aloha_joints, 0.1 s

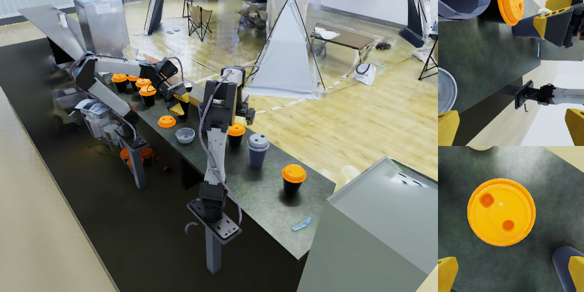R joints 38 105 94 -66 3 6, 319 -74 149, 21 11 -97, 51 -86 1, 93. L joints -13 56 37 -34 52 -36, 194 130 173, 19 -85 -49, -3 -50 86, 93. Camera -426 -849 852, 51 60 -62, 77 -64 0
[-0.231, 0.975, 0.650, -0.598, 0.916, -0.632, 0.99, 0.659, 1.826, 1.641, -1.147, 0.052, 0.113, 0.99]

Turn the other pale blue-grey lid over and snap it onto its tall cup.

[-0.345, 0.946, 0.723, -0.757, 0.609, -0.346, 1.00, 0.644, 1.584, 1.534, -1.175, 0.154, 0.373, 1.00]
